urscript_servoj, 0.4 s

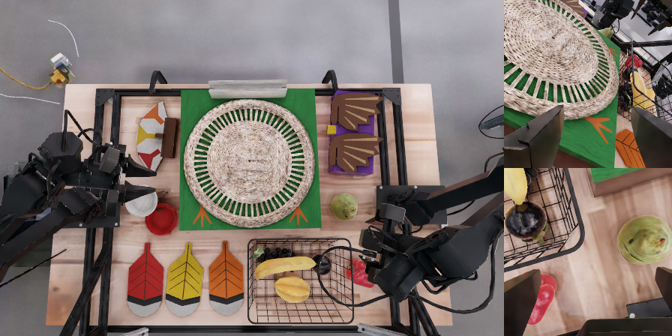R joints 38 61 57 -76 11 52, -86 -297 178, 4 24 -97, 97 -25 -3, 79. L joints 50 32 32 -36 49 -9, 58 236 226, -8 -91 -40, -81 -17 56, 45. Camera -2 -3 920, 13 -1 -99, 0 -100 1
servoj([0.6563, 1.0611, 0.9985, -1.3302, 0.1877, 0.9018]) # right
rq_move(3) # right
servoj([0.8713, 0.5654, 0.5600, -0.6264, 0.8517, -0.1613]) # left
rq_move(111) # left

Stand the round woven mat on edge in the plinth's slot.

servoj([0.4907, 1.0637, 1.0147, -1.3396, 0.1555, 0.7073]) # right
rq_move(0) # right
servoj([0.9397, 0.5940, 0.5285, -0.6124, 0.9151, -0.1711]) # left
rq_move(108) # left
